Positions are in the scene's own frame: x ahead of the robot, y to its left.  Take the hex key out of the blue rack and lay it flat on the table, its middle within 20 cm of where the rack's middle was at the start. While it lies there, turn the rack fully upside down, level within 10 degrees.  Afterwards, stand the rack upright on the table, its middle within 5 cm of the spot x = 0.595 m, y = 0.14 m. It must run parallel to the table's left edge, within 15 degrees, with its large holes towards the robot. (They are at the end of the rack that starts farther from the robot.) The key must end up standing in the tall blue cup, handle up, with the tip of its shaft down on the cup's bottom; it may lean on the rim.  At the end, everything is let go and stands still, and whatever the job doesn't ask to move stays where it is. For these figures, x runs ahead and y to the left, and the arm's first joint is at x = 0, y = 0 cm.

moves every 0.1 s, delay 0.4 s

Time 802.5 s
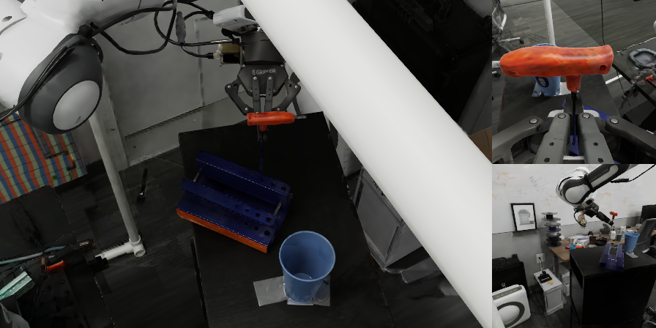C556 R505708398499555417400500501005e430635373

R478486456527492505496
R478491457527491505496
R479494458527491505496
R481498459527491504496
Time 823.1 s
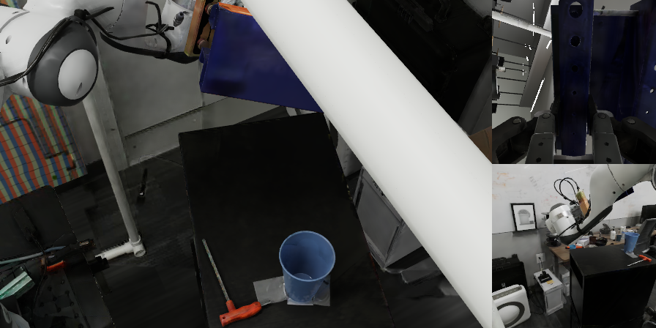C556 R505673406513457411526415545027e422656396

R499473497469511509490
R499473496469512508490
R499472495470513507490
R498471493470514507490
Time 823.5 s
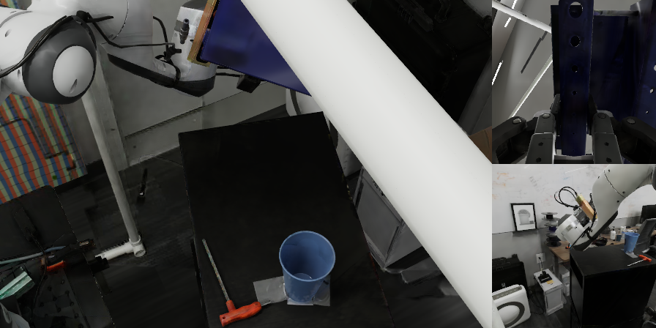C556 R506666405510434425535432564027e422656397

R498470492471515506490
R498470491472515506490
R499470490472516505490
R499471489473516504490
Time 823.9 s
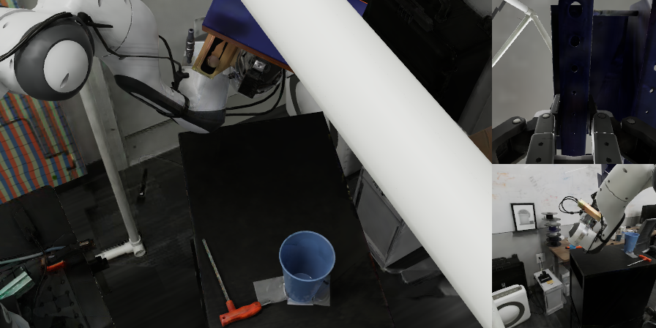C556 R507660405506416446544454577027e421655397

R499471488473517503490
R500468485476517502490
R501463483478516502490
R500470485486513502490
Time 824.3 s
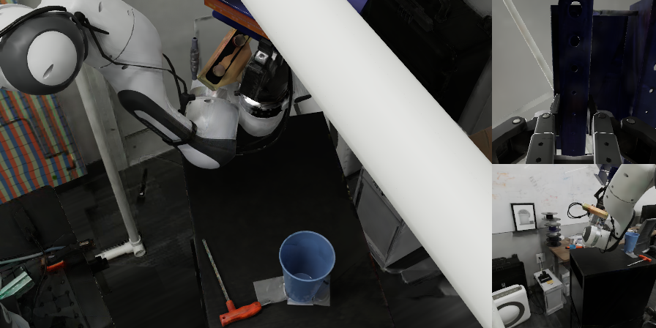C556 R508653404502404471553477581027e420653396

R500479487493510503490
R500488491498507504490
R500492495500506505490
R500493496501506504490
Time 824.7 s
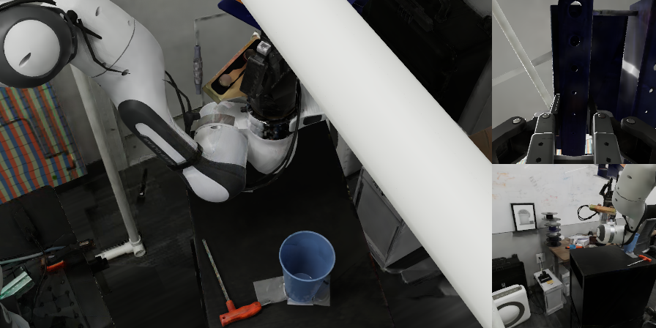C556 R509646402497400497562496578027e418650395

R501491494501506504490
R503491493502505503490
R503492493502503503490
R503495495
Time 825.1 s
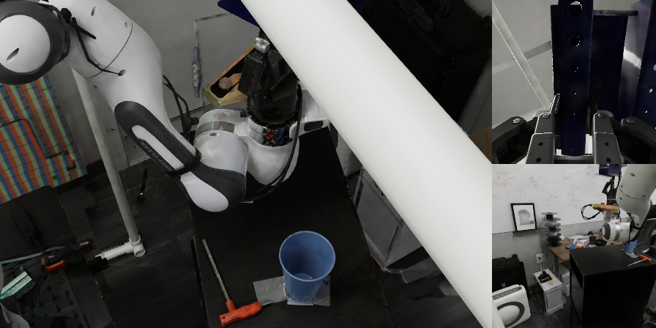C556 R508644401497400502565500576027e417647394

R501498498
hold
R500502502
R500502503
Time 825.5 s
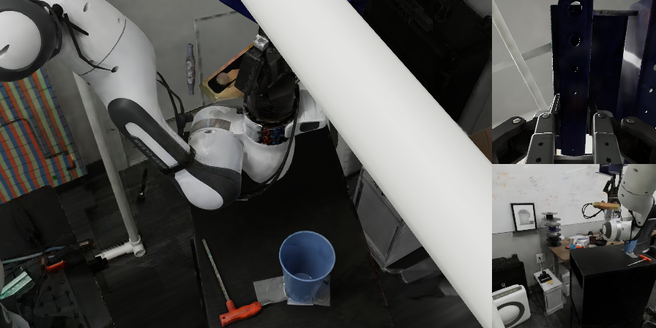C556 R508642400500400501568501573027e415645393

R500502503
R500502502
R500502502
R500502502
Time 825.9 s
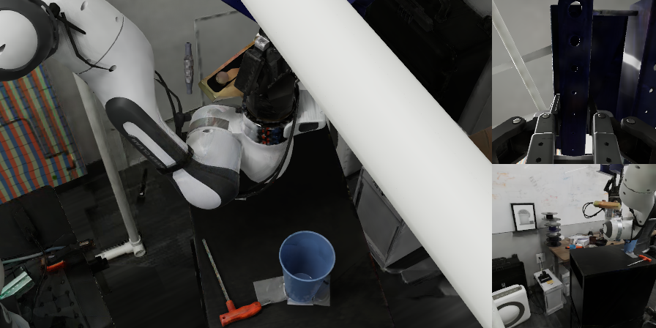C556 R508641399501400500568501573027e415644393

R500502502
R500502501
R500502501
R500501501
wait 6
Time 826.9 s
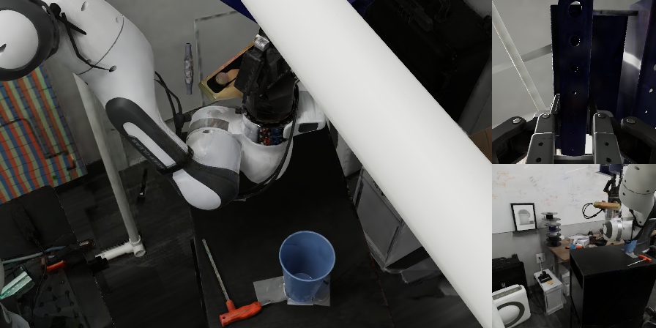C556 R508642400501400501568501573027e415644393

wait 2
R508512496504502504490
R516523493508503510490
R521531491512505516490
R521535492515506520490
R518533494516507523490
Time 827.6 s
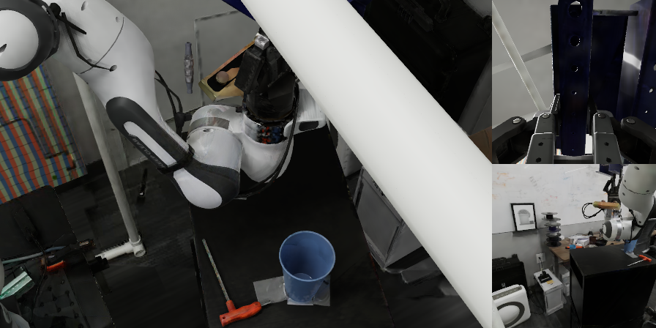C556 R508642400501400500568501573027e415645393

R516530495517508524490
R514527495518508525490
R512524494518507526490
R509524495518507526490
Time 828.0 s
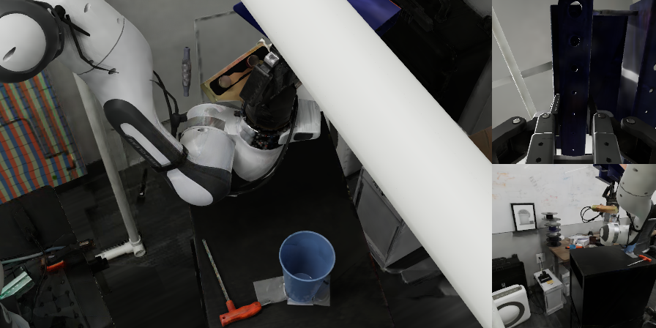C556 R514651398515402491571504571027e415645393

R506524495517507527490
R503525497516506527490
R501526499515506528490
R499527501515505528490
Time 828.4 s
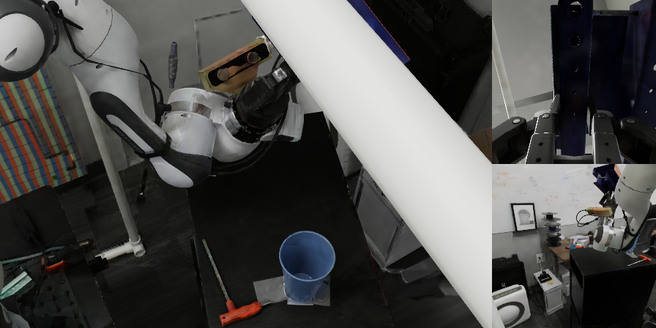C556 R519661398535410474574510566027e413643392

R497527502514505528490
R495527503513504528490
R494527504513504528490
R494527505512503528490
